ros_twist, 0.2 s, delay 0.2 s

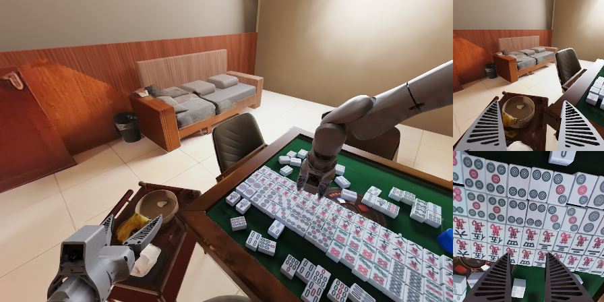R 530 -299 41, 23 -17 -96, 55 84 -2, 67. L 343 269 141, 93 2 -37, 2 -100 -2, 119. Base. Camera 49 25 583, 81 0 -59, 0 -100 0

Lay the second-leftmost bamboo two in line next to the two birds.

right_twist: {linear: {x: 0.011, y: -0.154, z: -0.011}, angular: {x: 0.09, y: 0.14, z: 0.09}}
right_gripper: {position: 0.069}
left_twist: {linear: {x: 0.000, y: 0.000, z: 0.000}, angular: {x: 0.00, y: 0.00, z: 0.00}}
left_gripper: {position: 0.118}
cmd_vel: {linear: {x: 0.000, y: 0.000}, angular: {z: 0.00}}
